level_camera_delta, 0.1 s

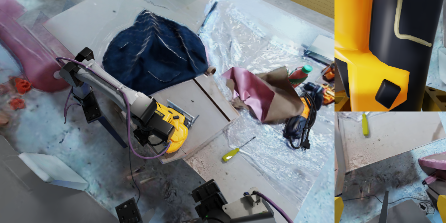R 135 460 -33, 42 88 21, 47 -1 -88, 93. L -72 684 226, 0 100 -1, -74 -1 -67, 55. Camera 776, 0 89 45, 100 0 0

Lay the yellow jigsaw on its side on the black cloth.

L501496500500499498501
